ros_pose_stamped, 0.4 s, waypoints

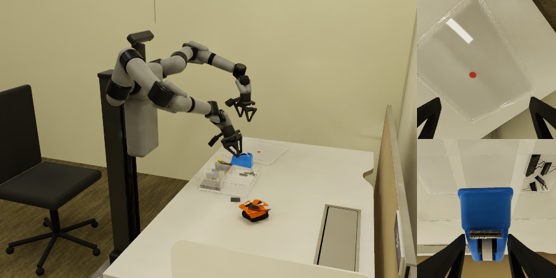R 443 41 146, 45 2 -89, -1 100 1, 43. L 362 413 196, 0 0 -100, -71 70 0, 89. Camera 943 -1638 850, -34 88 -34, 93 36 0
right_pose: {position: {x: 0.4426, y: 0.0408, z: 0.1459}, orientation: {x: -0.004, y: 0.973, z: 0.008, w: 0.230}}
right_gripper: {position: 0.0426}
left_pose: {position: {x: 0.3618, y: 0.4131, z: 0.1960}, orientation: {x: -0.388, y: 0.922, z: -0.001, w: 0.002}}
left_gripper: {position: 0.0893}

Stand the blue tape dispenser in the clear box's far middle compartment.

right_pose: {position: {x: 0.4426, y: 0.0428, z: 0.1323}, orientation: {x: -0.004, y: 0.972, z: 0.005, w: 0.236}}
right_gripper: {position: 0.0310}
left_pose: {position: {x: 0.3618, y: 0.4132, z: 0.1960}, orientation: {x: -0.387, y: 0.922, z: -0.001, w: 0.002}}
